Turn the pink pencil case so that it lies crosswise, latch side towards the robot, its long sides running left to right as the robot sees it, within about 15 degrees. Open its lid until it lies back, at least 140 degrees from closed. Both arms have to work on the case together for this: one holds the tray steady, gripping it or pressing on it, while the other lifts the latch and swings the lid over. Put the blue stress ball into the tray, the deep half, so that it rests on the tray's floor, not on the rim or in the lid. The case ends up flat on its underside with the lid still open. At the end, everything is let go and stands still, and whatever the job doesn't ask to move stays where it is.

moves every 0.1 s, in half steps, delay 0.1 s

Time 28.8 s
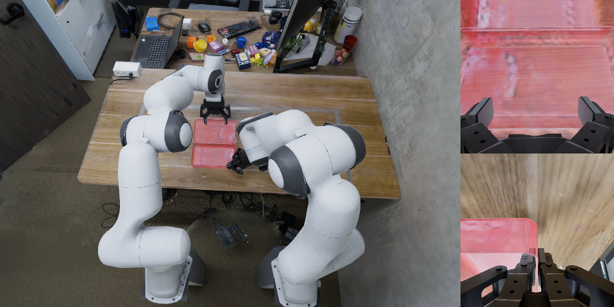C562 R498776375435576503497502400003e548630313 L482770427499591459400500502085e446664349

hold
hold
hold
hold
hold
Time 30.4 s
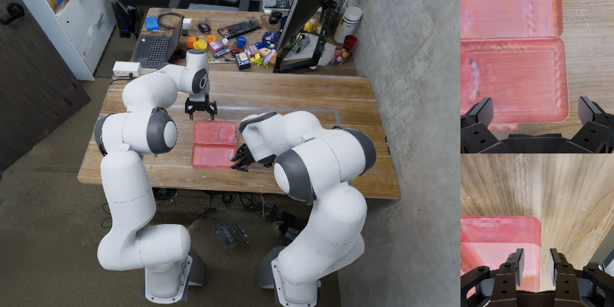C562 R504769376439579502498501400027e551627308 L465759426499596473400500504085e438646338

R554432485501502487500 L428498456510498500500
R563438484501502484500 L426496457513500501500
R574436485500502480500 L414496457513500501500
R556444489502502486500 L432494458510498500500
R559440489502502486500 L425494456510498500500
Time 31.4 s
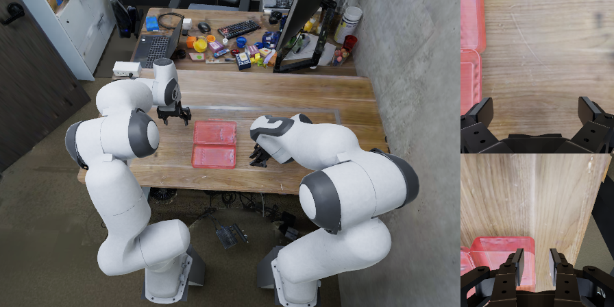C562 R524756374453588501498500400027e561619290 L436761421499599483400500503085e429638329

R539458489502502489500 L418496456513498501500
R530464490502502493500 L436496457510498500500
R521468492 L432494455510498500500
R514472492 L431494457512498499500
R511474492 L420496455514498499500
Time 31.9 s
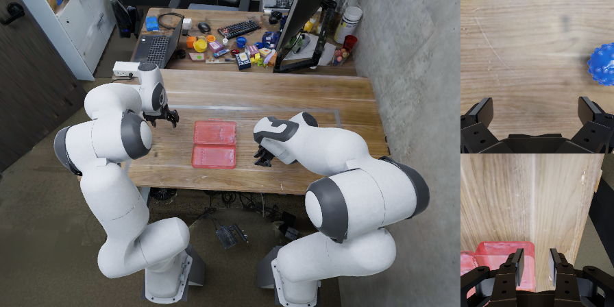C562 R528753373457590502498501400027e563618286 L422761419499599488400500504085e426636325

R510476493 L439496458512496499500
R508476494 L438496456510496497500
R506480495 L445494459509496498500
R506482495 L449494461510496497500
R506482495 L454494462510496497500
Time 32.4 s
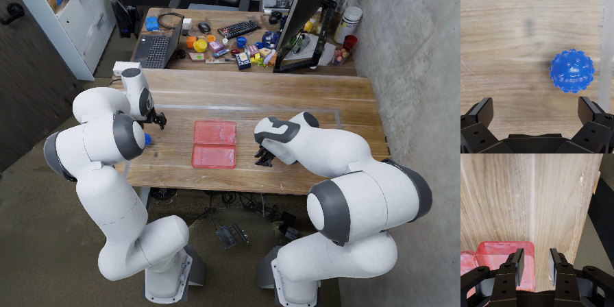C562 R529752373457590502498501400027e564618285 L408762416499600493400499505085e423634322

R506482495 L463494463510496497500
R506482495 L481494464508496497500
R505482496 L488492467508496497500
R505482496 L492492469505496496500
R504484495 L492492469505494496500
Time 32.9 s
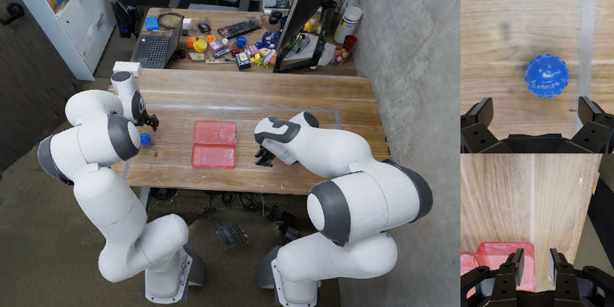C562 R529752373457590502498501400027e564618284 L400762415498600496400498505085e420634321

R502486496 L489492468506494495500
R502488496 L487492469506494495500
R502490496 L486492468508494497500
R502490496 L489494468508494497500
R502490496 L497494470505496496500e495482469
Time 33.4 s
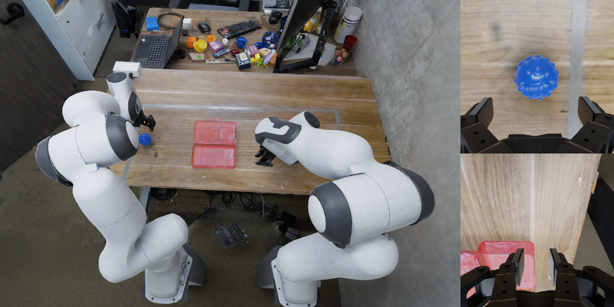C562 R529751372457590502498501400027e564618283 L397762414498600497400498505085e419634320

R503490498 L505492469505496496500e496482471
R502490499 L509492471505496496500
R500490497 L509492471
R500492497 L509494471
R500492497 L510494473
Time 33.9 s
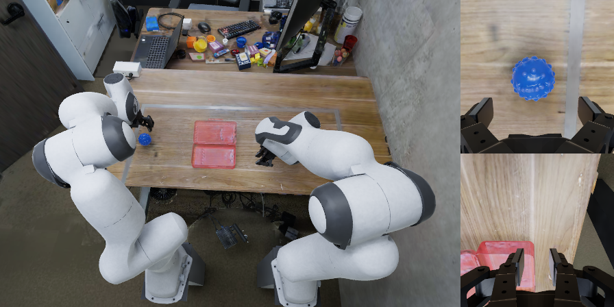C562 R529751372457590502498501400027e564618283 L396762414500600498400500504085e418633319

R500494497 L508494474
R500494497 L508494474
R500494497 L507494472
R499494498 L507494472
R500494500 L507494472
R500494500 L507494472
R499494498 L507494472
R499496498 L507494472
R499496498 L508498474
R499496498 L509502478
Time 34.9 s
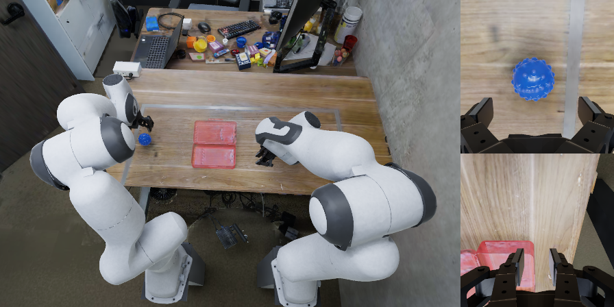C562 R530750372457590502498502400027e565618282 L396761413499600500400499504085e418632317

L509506486
L510510490
L508510491
L507510492
L507510492
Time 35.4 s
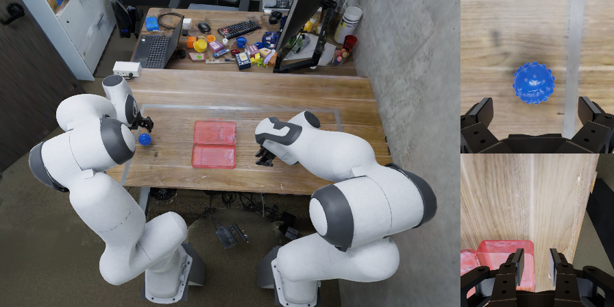C562 R529750372457590502498502400027e565618282 L396760411499600500400499504085e419631316

L507510492
L507510492
L507510492
L506508495
L506506498
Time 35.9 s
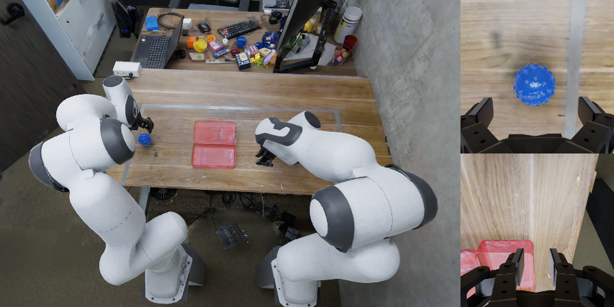C562 R529750372457590503497502400027e565618281 L396761411499600500400499504085e419631316

L503504500
L503530500
L501554502
L501570502
L498576504
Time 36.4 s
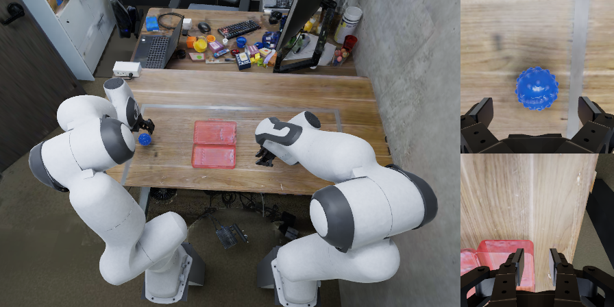C562 R529750372457590503497502400027e565618281 L397763410500600500400500504085e418632316

L495568506
L492558509
L491548512
L491540512
L491536512
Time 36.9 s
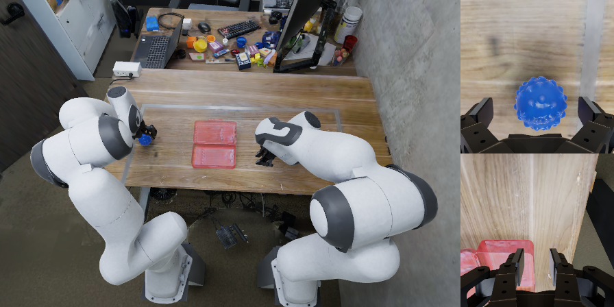C562 R529750372457590503497502400027e565618281 L397772409501600501400501504085e416635320

L492534513
L492536513
L492536513e483526525
L492534513e483526525
L493530515
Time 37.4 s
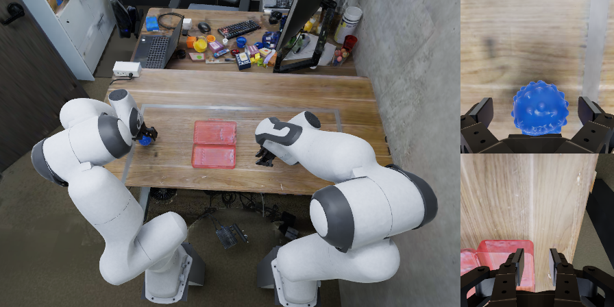C562 R529750372457590503497502400027e565618281 L397776408501600500400501504085e414637322

L492524516
L492518516
L490516517
L490516517
L490516517
L490516517
L490516517
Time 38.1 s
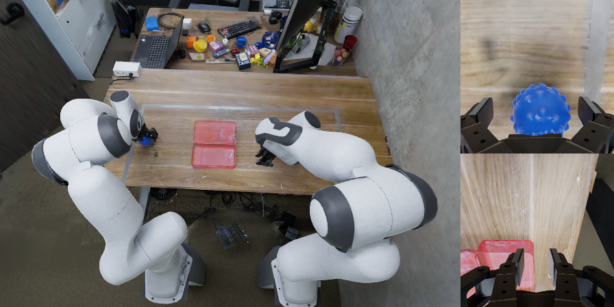C562 R529750372457590503497502400027e565618281 L397777408500600500400500504085e414638322

L493514518
L495512514
L498508507
L498504504
hold
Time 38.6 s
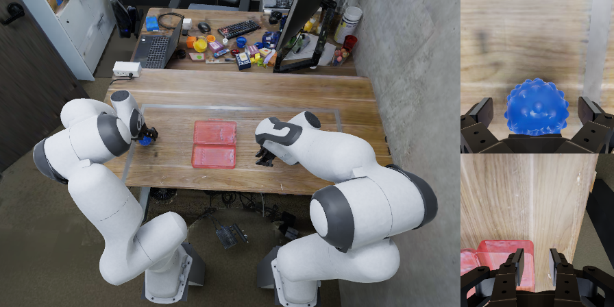C562 R529750372457590503497502400027e565618281 L397779410500600500400500503085e413639324

hold
hold
hold
L499498498498500501460
L500498497498500501460
L500498497497500500460
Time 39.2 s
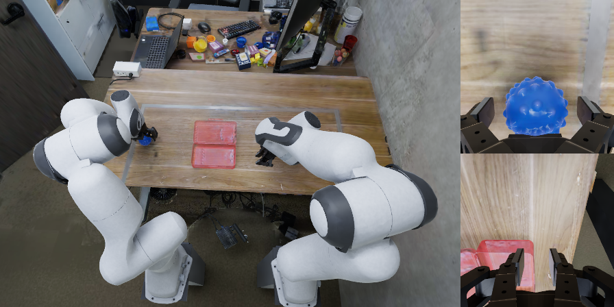C562 R529750372457590503497502400027e565618281 L396779410500600500400500503076e412640324

L500500497497500500460
L500500497497500500460
L502502496500500500460
L502502496500500500460
L502502496500500500460
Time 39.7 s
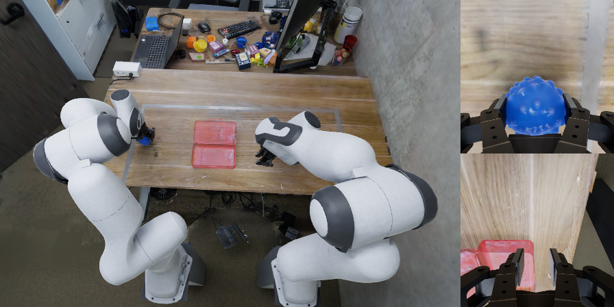C562 R529750372457590503497502400027e565618282 L396779411500600500400500503051e413639324

L502502496
L502502496
L502502496
L502502496
L502502496
L502502496
L502502496
L502502496
L500498497
L502494496
L504450495
L506404495
L533374488
L559354479
L583378468
L597412456
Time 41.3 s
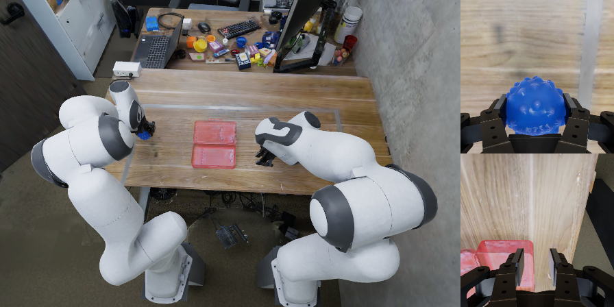C562 R529750372457590502497502400027e565618282 L400766412499600501400499503051e417634319

L600444451
L600468451
L601478455
L600480461
L573478471
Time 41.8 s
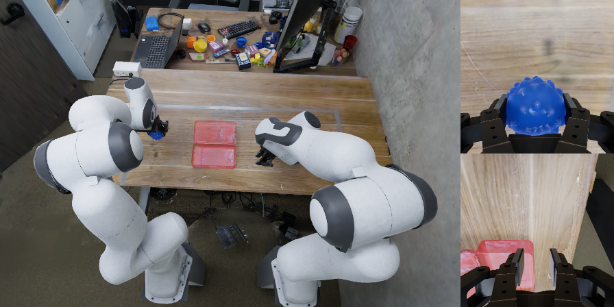C562 R529750372457590502497502400027e565618282 L418759406499600500400499504051e426627312

L573476474
L574474473
L587474470
L570476473
L574476473
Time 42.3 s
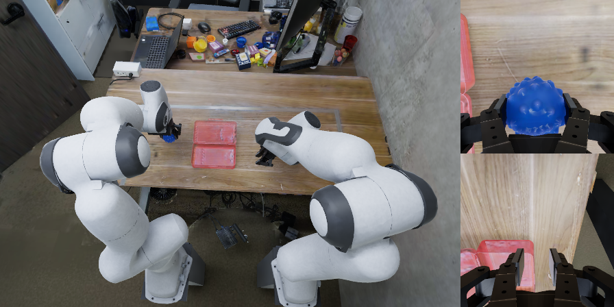C562 R529750372457590503497502400027e565618282 L433759403500600499400500504051e431625310

L576476471
L586476469
L567476473
L570476473
L574476473
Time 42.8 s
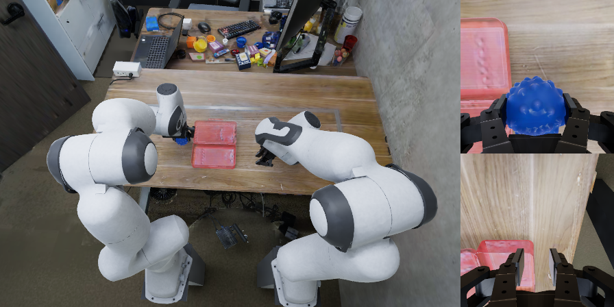C562 R529750372457590503497502400027e565618282 L447758400500600499400500504051e435624308

L585476470
L568478475
L570480473
L573482474
L579484472
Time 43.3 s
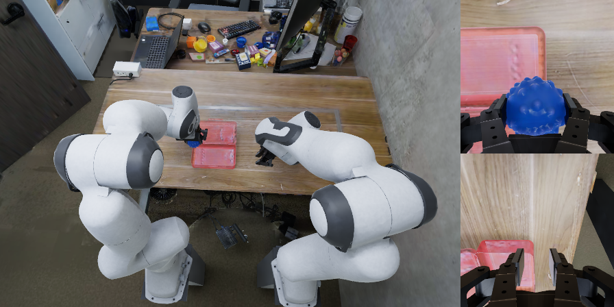C562 R529750372457590503497502400027e565618282 L461758396500600499400500504051e439623307

L585496470
L586508472
L558508477
L545528484
L536546491
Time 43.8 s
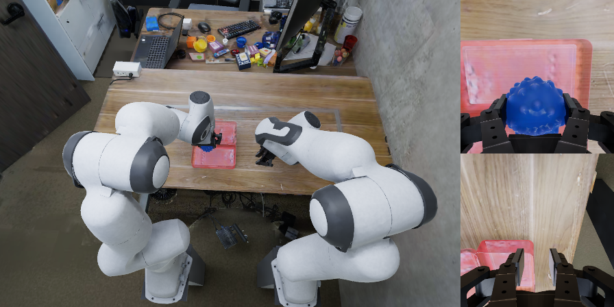C562 R529750372457590503497502400027e565618282 L475759392500600500400500503051e442623307

L525542497
L519552499
L508550504
L502548506
L502542509
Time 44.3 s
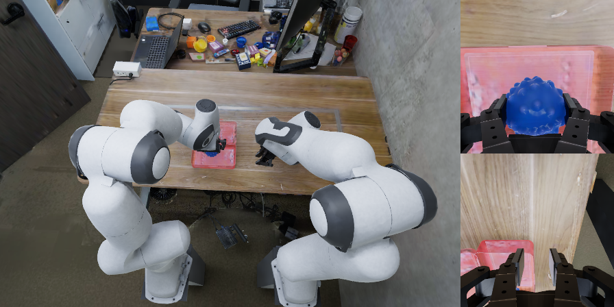C562 R529750372457590503497502400027e565618282 L479768390499600500400499503051e441626313

L503534510
L504526512
L504520512
L503516515
L505514516
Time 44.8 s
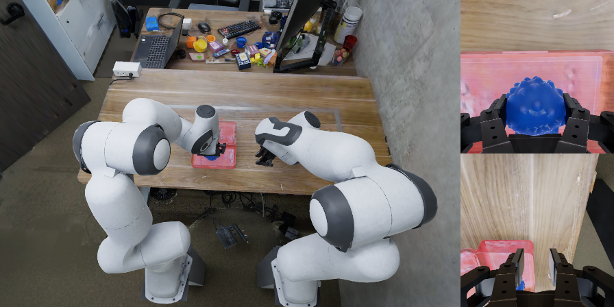C562 R529750372457590502498502400027e565618282 L479775389500600500400500503051e440629318

L503516518
L503512518
L503508518
L504502519
L504498519
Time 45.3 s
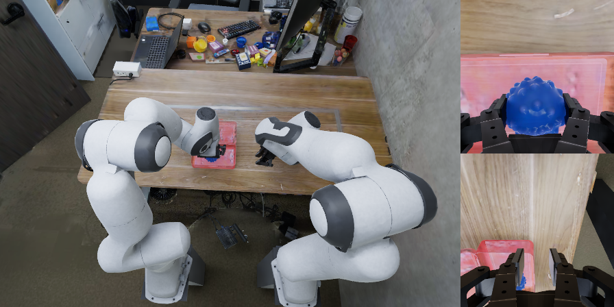C562 R529750372457590502498502400027e565618282 L479778388500600499400500503051e440631320

L504496519
L504496519
L503496518
L502498516
L501500512
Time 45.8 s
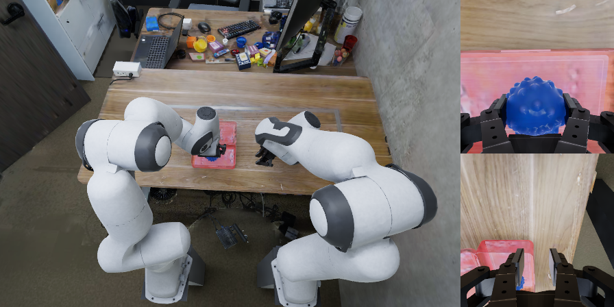C562 R529750372457590502498502400027e565618282 L479777389500600500400500503051e440631321

L500500510
L500500510
L500500510
L500500510
L501498512
L502498509
L502500506
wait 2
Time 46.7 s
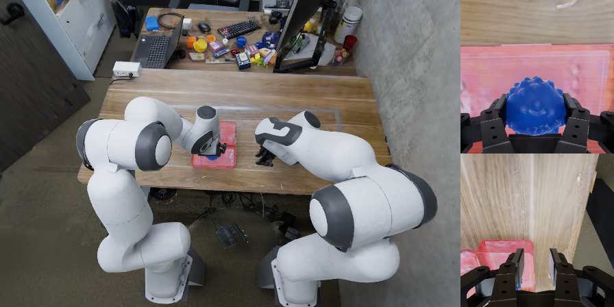C562 R529750372457590502498502400027e565618282 L479777391500600501400500503051e440631321

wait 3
L497498500498500501534
L497498500498500501534
L499500498498500501534
L500500500500500500527
L500500497500500500515
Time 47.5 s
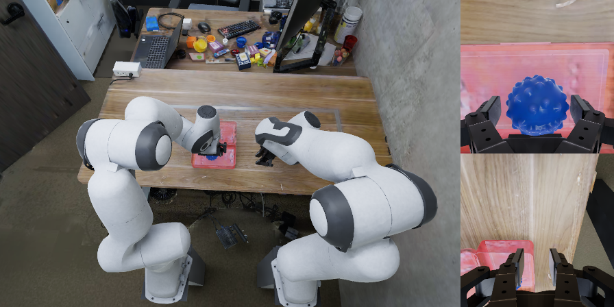C562 R529750372457590502498502400027e565618282 L479777391500600500400500503076e440631321

hold
hold
hold
hold
hold
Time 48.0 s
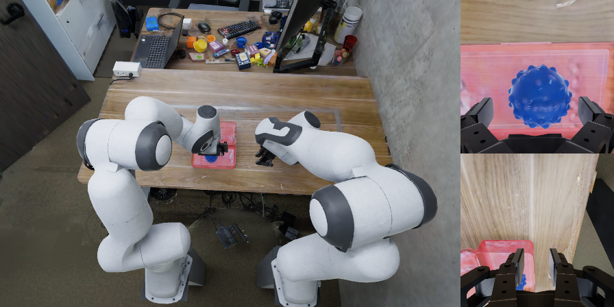C562 R529750372457590502498502400027e565618282 L479777391500600500400500503085e440631321

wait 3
L499496498
L499492498
L500446500
L500400500
L503356510
L498328521
L498322531
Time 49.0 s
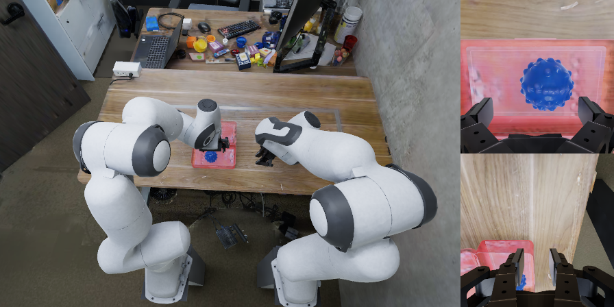C562 R529750372457590502498502400027e565618282 L481767393501600499400501501085e441628316

L502326533
L506360528
L508390521
L506436508496504495500
L504468499495504494500
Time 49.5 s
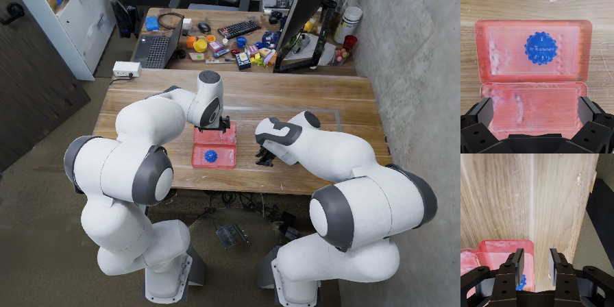C562 R529750372457590502498502400027e565618282 L482740400497600502400497501085e445621301

L502488493495504494500
L503494490495504494500
L506494491495504494500
L507494490495504494500
L508494491495504494500
L507494492497504492500
L507494492497504492500
L507494492498504494500
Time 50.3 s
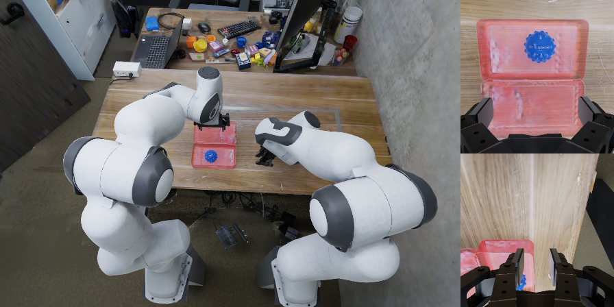C562 R529750372457590502498502400027e565618282 L481738400497600501400497501085e445621300

L507494492498504494500
L507494492498504494500
L507494492498504494500
L507494492498504494500
L507494492498504494500
L505494494498504497500
L501494494
L499494496
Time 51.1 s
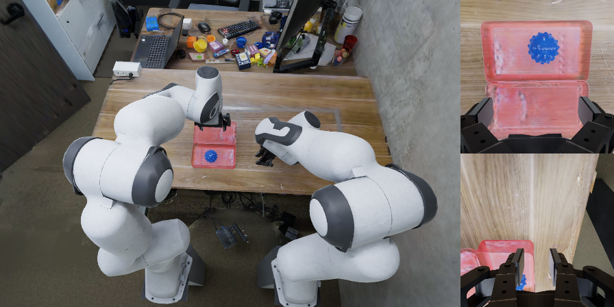C562 R529750372457590502498502400027e565618282 L482738400499600500400499502085e445621300

L499494496
L499494496
L499494496
L498494497
L498494497
L499494498
L499494498
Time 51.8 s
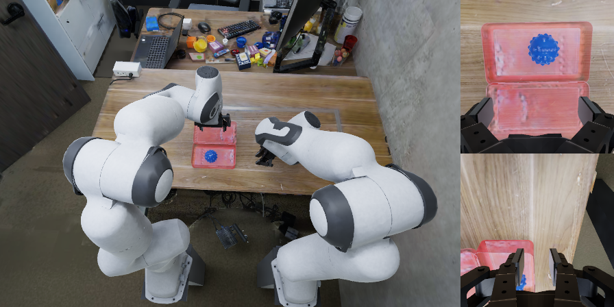C562 R529750372457590502498502400027e565618282 L482738400500600499400500503085e445621300

L499496498
L499496498
L499496498
hold
hold
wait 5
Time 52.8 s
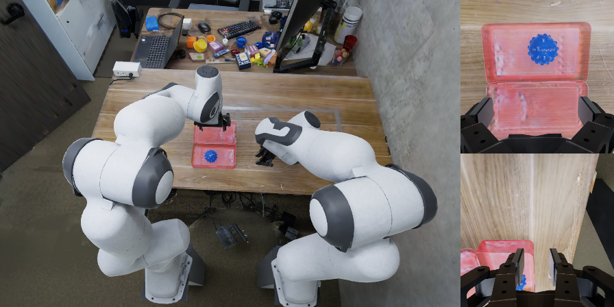C562 R529750372457590503498502400027e565618282 L482737399499600500400499503085e446621299

hold
hold
hold
hold
hold
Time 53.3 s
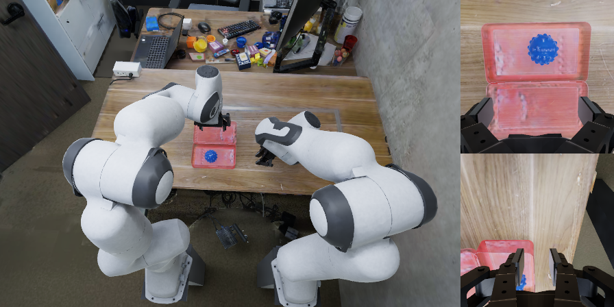C562 R529750372457590502498502400027e565618282 L482737399499600500400499503085e446621299

done
